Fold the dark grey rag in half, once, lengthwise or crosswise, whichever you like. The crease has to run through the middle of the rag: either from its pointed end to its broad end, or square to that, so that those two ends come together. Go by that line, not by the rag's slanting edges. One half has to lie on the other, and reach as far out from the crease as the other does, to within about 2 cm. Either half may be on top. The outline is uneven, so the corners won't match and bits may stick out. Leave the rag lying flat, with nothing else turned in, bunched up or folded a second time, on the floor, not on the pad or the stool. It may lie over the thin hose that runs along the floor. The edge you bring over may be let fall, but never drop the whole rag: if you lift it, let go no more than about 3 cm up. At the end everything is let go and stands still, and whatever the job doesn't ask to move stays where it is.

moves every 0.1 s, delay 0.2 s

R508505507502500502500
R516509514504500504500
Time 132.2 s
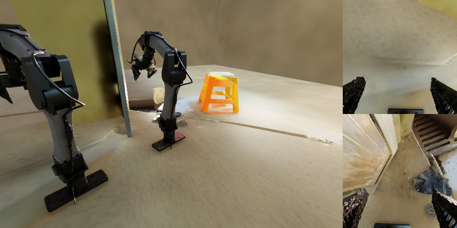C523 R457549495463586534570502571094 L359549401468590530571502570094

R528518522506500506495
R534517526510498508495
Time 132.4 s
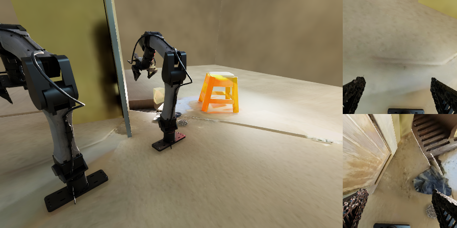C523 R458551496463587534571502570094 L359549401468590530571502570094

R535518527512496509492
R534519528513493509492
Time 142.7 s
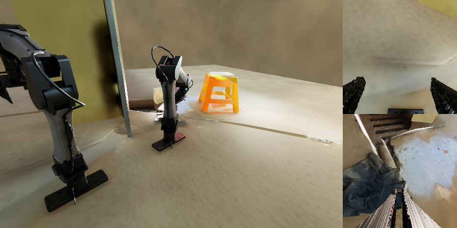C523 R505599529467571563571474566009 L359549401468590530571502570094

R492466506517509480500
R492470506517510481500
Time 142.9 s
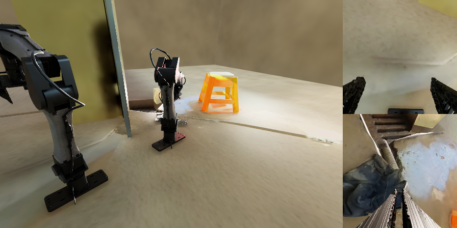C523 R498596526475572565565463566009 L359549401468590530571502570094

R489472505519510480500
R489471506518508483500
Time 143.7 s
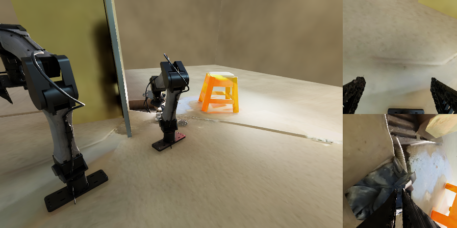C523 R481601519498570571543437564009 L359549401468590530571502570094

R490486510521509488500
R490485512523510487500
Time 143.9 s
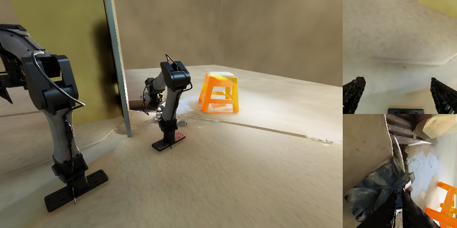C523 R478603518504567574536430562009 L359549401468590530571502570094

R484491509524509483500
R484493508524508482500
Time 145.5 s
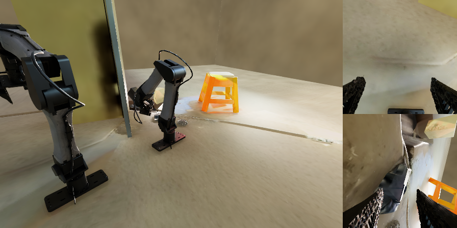C523 R470606509517563576531423556054 L359549401468590530572502570094

R517469499493512526514
R515469500494511526509
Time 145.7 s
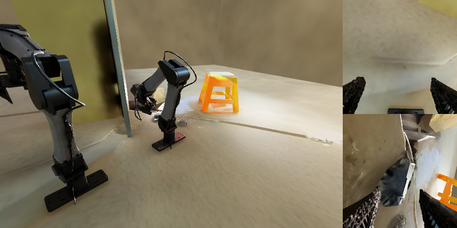C523 R474605508516570570543432559062 L359549401468590530572502570094

R514468503494511526513
R512469504495510525509
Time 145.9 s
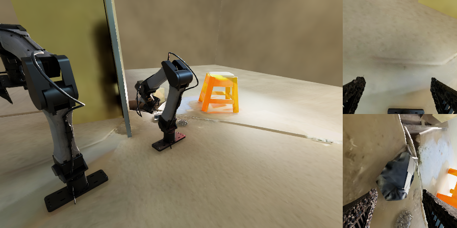C523 R476604507513574566552439560069 L359549401468590530572502570094

R506471505499507520505
R503472505500505518509
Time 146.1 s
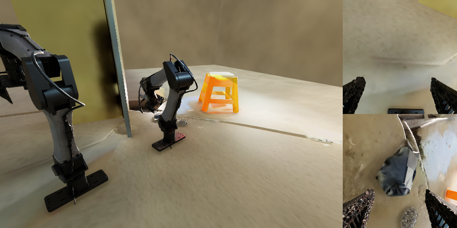C523 R479602506508580560562449559077 L359549401468590530572502570094

R502471506502504516509
R505468509503505515505
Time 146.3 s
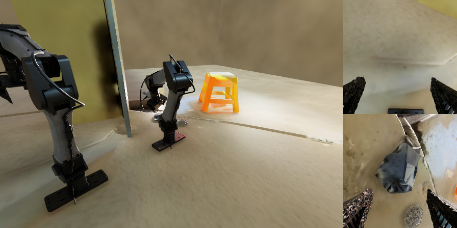C523 R481602505504583555568458559081 L359549401468590530572502570094

R504467510505504514500
R501469510506503510500
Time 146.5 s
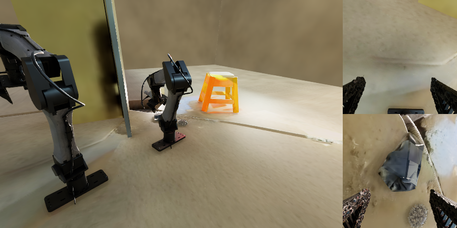C523 R482602505500586551573465559088 L359549401468590530572502570094

R502470510506502510506
R504469511506503510506
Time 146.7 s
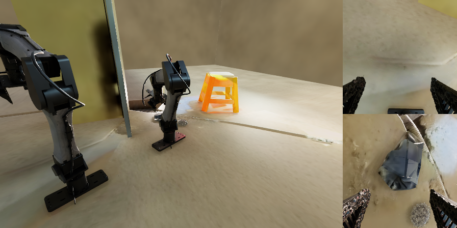C523 R483601505497587549576470558088 L359549401468590530572502570094

R507469512506504510500
R503470512507502507500
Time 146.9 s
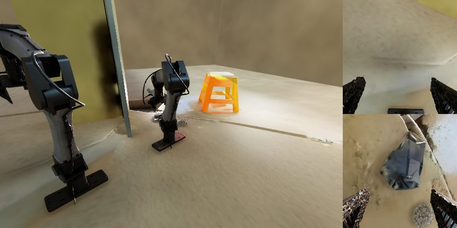C523 R483601504493588548578475557091 L359549401468590530572502570094

R500472511508500504500
R499473511509499502500
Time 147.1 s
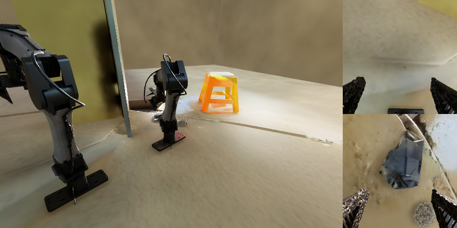C523 R484600504490588546581480555093 L359549401468590530572502570094

R501474512509500501500
R502473512510500500500
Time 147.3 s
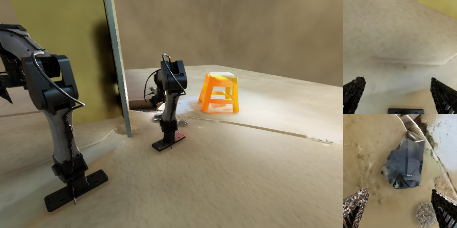C523 R484600504489588545581482556093 L359549401468590530572502570094

R502473513510500500500
R502473513510500500500
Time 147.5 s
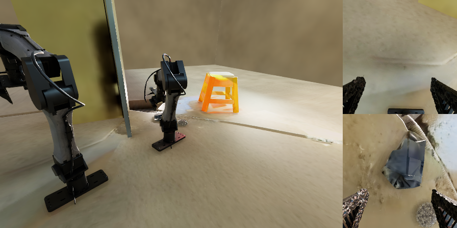C523 R484600504488588545581482556093 L359549401468590530572502570094

R502473513510500500500
R502473513510500500500
R503473513510501500500
R503476511509501500500
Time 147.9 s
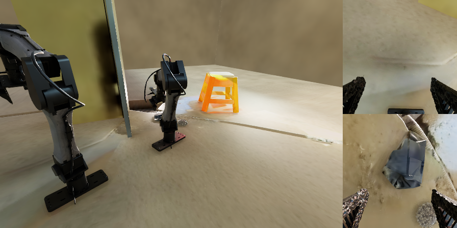C523 R483599504488588546581482556093 L359549401468590530572502570094

R503484507507501499500
R503490505504501499500
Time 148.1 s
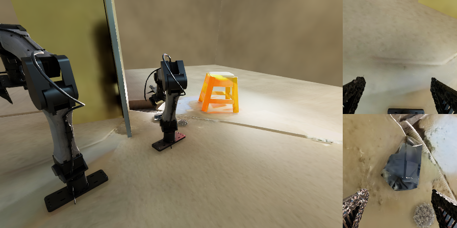C523 R483596506487587548581481555093 L359549401468590530572502570094

R503491505504501499500
R503491505504501499500
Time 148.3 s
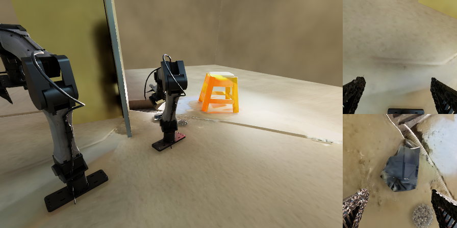C523 R483595506487586550581480555093 L359549401468590530572502570094

R503491504504501499500
R503491505504501499500
R503491505504501499500
R503491505504501499500
R503491505504501499500
R503491505504501499500
R503491504504501499500
R502493503503501499500
R502495502
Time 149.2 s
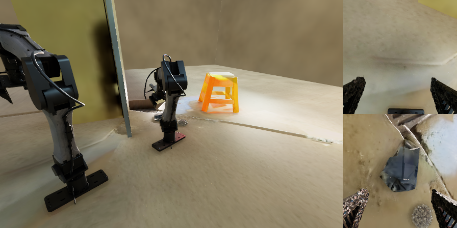C523 R483594507487585551581480555093 L359549401468590530572502570094

R502498502
R502498502
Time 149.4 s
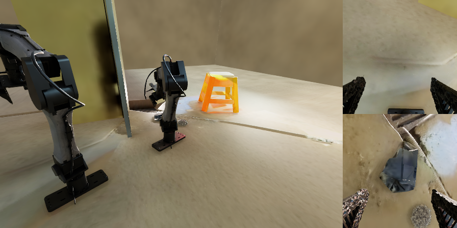C523 R483594507487585551581479555093 L359549401468590530572502570094

R502498502
R502499502
R502499501
R502499501
R502499501
R502499501
R502499501
R502499501
R502499501
hold
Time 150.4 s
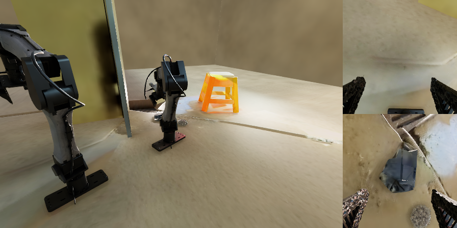C523 R483593507487585552581479554093 L359549401468590530572502570094

hold
hold
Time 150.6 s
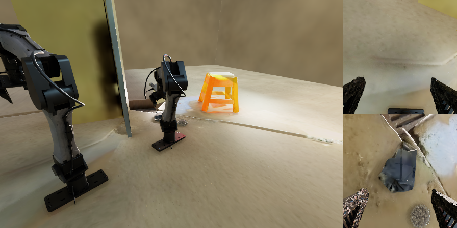C523 R484593507488585552581479554093 L359549401468590530572502570094

hold
hold
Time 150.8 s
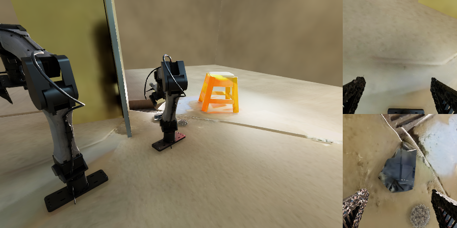C523 R484593507488585552581478554093 L359549401468590530572502570094

hold
hold
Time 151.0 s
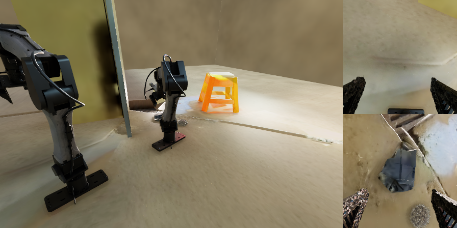C523 R484593507488585552581478554093 L359549401468590530572502570094

hold
hold
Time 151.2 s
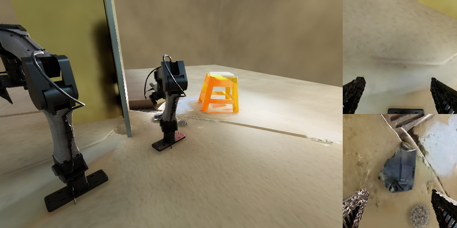C523 R484593507488585552581478554093 L359549401468590530572502570094

hold
hold
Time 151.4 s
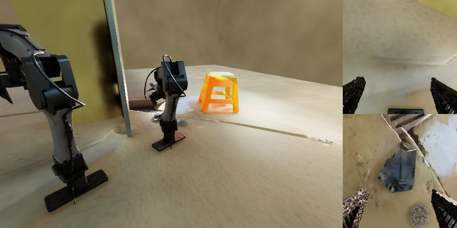C523 R484593507488585552581478554093 L359549401468590530572502570094

hold
hold
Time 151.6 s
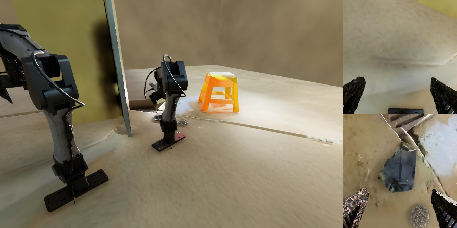C523 R484593507488585552581478554093 L359549401468590530572502570094

done
